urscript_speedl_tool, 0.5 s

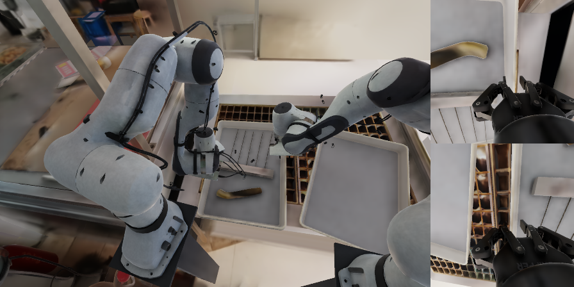R 237 936 597, 14 99 -3, -97 14 18, 42. L -167 936 524, -14 99 2, -97 -14 19, 43. Camera 1012, -10 79 60, 99 13 0

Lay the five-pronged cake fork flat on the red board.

speedl(in_tool([0.003, -0.022, -0.050, 0.00, 0.00, 0.00]), a=5) # right
rq_move(134) # right
speedl(in_tool([-0.001, -0.001, -0.056, 0.00, -0.01, -0.02]), a=5) # left
rq_move(132) # left
